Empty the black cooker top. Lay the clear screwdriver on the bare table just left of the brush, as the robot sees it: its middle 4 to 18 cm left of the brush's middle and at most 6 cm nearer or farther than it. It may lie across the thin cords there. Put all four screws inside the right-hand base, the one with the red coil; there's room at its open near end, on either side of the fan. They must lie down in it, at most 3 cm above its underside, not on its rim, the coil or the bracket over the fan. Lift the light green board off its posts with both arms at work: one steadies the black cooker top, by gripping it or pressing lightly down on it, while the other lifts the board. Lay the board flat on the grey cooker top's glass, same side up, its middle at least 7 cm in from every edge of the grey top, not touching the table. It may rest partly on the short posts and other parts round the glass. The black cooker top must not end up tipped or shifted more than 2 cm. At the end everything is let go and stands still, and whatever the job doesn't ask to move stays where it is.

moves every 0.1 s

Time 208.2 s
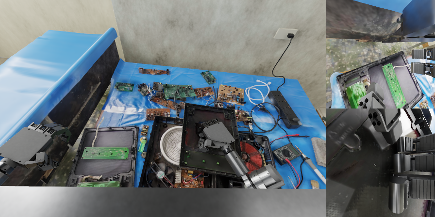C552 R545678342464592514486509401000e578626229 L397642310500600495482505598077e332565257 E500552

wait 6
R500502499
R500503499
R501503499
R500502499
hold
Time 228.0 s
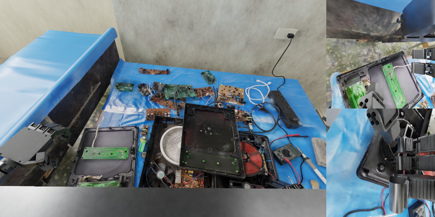C552 R601674272469595508472499404004e589605182 L397642310500600495482505598077e332565257 E500552

R488478516501494500492
R489483515501494500500
R492493511500496500500
R493496511500496500500
R492496511501496500500
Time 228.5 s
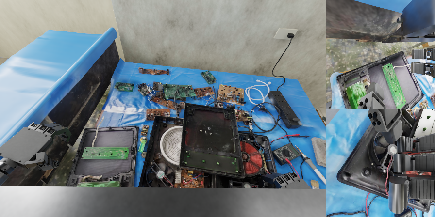C552 R596668278467594506480499402000e591605181 L397642310500600495482505598077e332565257 E500552

R493496511501496500500e501506505
R493495510500496500500
R492497511500496500500
R492500511500496500500
R492500512501496500500
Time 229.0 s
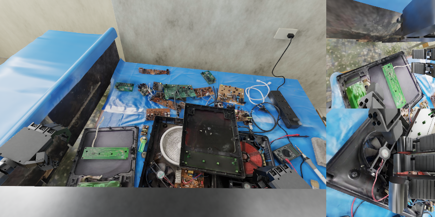C552 R591666284466594504487500401000e594608184 L397642310500600495482505598077e332565257 E500552

R492500512501496500500
R491500511500496500500
R492500511500496500500
R492500512501495500500
R493500510501496500500
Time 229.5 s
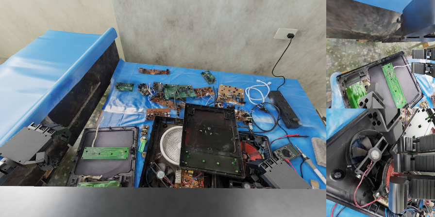C552 R587666290466594503495501400000e598612188 L397642310500600495482505598077e332565257 E500552

R493501510500497500500
R492501511500496500500
R492500512501496500500
R492500511501496500500
R492500511500496501500
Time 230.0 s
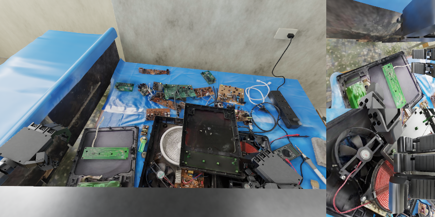C552 R583666295465594501502501400000e602616192 L397642310500600495482505598077e332565257 E500552

R492500512500496501500
R492501512501495500500
R494501510501496500500
R493500510500497500500
R492500511500496500500
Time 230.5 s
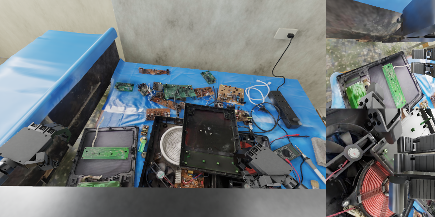C552 R579666301464593498509502400000e606619198 L397642310500600495482505598077e332565257 E500552

R492500511501496500500
R492500512501496500500
R492500512500496500500
R492500512500495500500
R492500512501495500500
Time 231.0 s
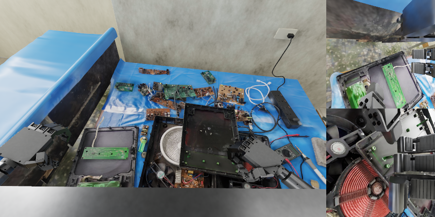C552 R574666307464593496517503402000e610622205 L397642310500600495482505598077e332565257 E500552

R493500510501497500500
R493500509500497500500
R492501510500496500500
R492500512501496500500
R492500512501496500500
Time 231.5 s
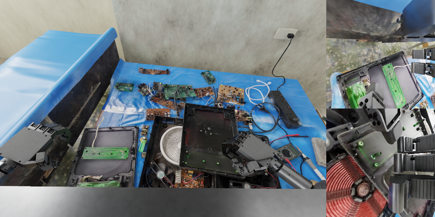C552 R570666313464593495523503403000e613625212 L397642310500600495482505598077e332565257 E500552

R492500512500495500500
R492500512500495501500e510503518
R492500512501496500500
R493500509501497500500
R493500510501497500500
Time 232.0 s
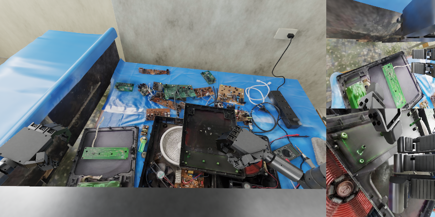C552 R566666318464593493531504405000e616627221 L397642310500600495482505598077e332565257 E500552

R492500511500496500500
R492500512500496500500
R492500512501496500500
R491500511501495501500
R491500511500495501500
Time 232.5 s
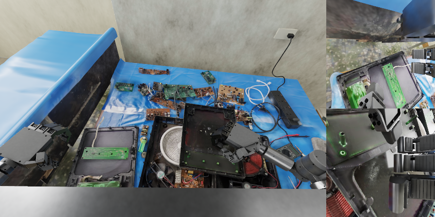C552 R562666324464593490538505408000e617628231 L397642310500600495482505598077e332565257 E500552

R492499512500496500500
R494499510501497500500
R493500510501497500500
R492501511500496500500
R492500511500495500500
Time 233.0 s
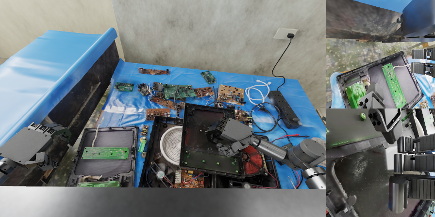C552 R558666330465593488544505411000e617627241 L397642310500600495482505598077e332565257 E500552

R492499512501496501500
R491500512501496501500
R491500511500496500500
R491499512500496500500
R494499510500496500500
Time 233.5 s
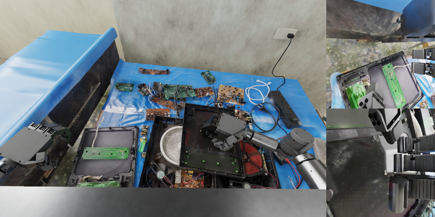C552 R554666336465593486551506414000e616626252 L397642310500600495482505598077e332565257 E500552

R494500510501496500500
R492501511501496501500
R491499511500496501500
R491499511500495500500
R491500512501495500500
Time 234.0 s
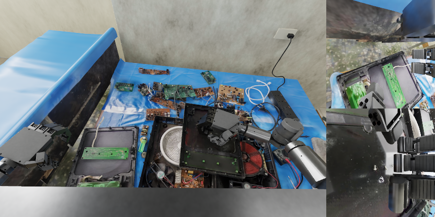C552 R550667341466593484558507419000e615622264 L397642310500600495482505598077e332565257 E500552

R492500511501496501500
R493499510500496501500
R493499509500496500500
R496499506
R497502504
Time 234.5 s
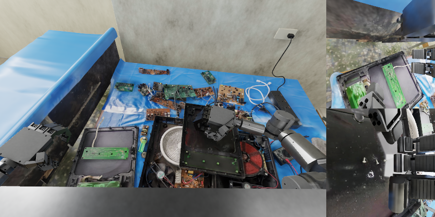C552 R547667345467593483562508422000e613617274 L397642310500600495482505598077e332565257 E500552

R497505504500499501500
R496505504
R497504504
R497504504500499500500
R497504503e496478525
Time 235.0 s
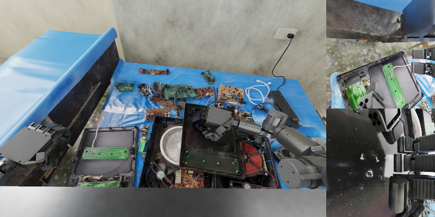C552 R545670347467593482563508423000e610611283 L397642310500600495482505598077e332565257 E500552

R497502503
R499501502e498498508
R500502501
R500504501
R500504500
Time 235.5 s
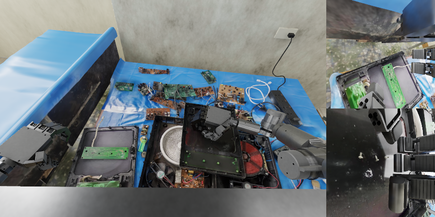C551 R545668350467593482563508423000e610605289 L397639313500600496482504598077e332562260 E500552

R500504500
R500503500
R500503500
R500503500
R500503500
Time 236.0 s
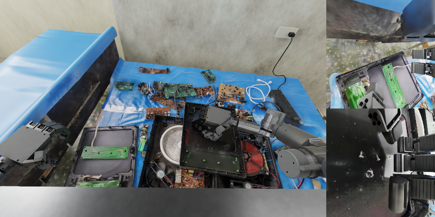C551 R545668350467593482563508423000e610604290 L397638313500600496482504598077e331561259 E500552

R500503501
R500503501
R500504500
R500503500
R500503500
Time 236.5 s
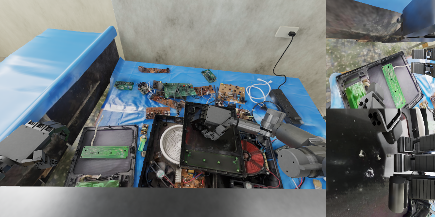C551 R545668350467593483563508423000e610604290 L397636313500600496482504598077e331560259 E500552

R500503500
R500503500
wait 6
R502501500
R503502499
R503502499
R503501499
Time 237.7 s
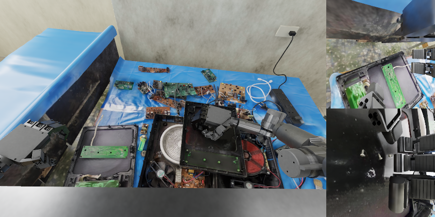C552 R544670347466593483563508423000e608606287 L396638310500600496483504598077e329562255 E500552

R502501500
R502501500
R502502499
R503502499
R502501500
